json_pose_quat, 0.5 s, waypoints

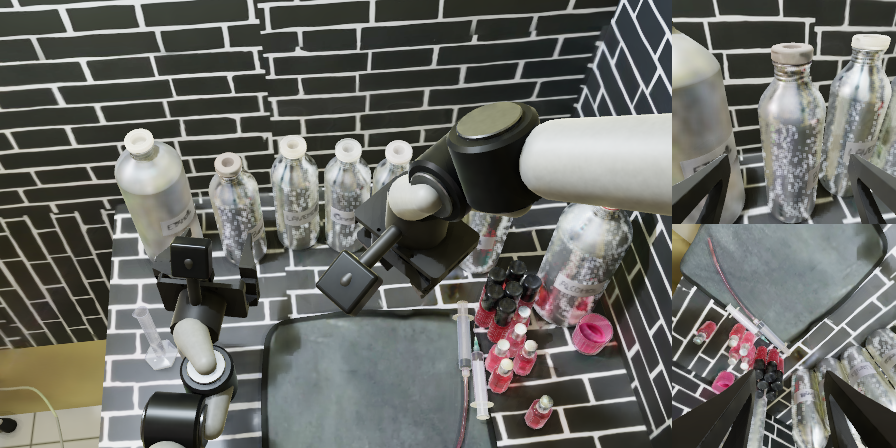R 383 -47 278, -1 -1 -100, 72 69 -1, 44. L 511 173 150, 99 -12 -7, -12 -99 0, 75. Camera 21 33 904, 56 -1 -83, -2 -100 0
{"right": {"position": [0.383, -0.047, 0.278], "rotation": [0.001, -0.391, -0.920, 0.005], "gripper": 0.044}, "left": {"position": [0.511, 0.173, 0.150], "rotation": [0.040, 0.729, -0.043, 0.681], "gripper": 0.075}}

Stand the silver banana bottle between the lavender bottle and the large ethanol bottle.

{"right": {"rotation": [0.000, -0.394, -0.919, 0.003]}, "left": {"position": [0.508, 0.174, 0.151], "rotation": [0.041, 0.732, -0.045, 0.679], "gripper": 0.076}}
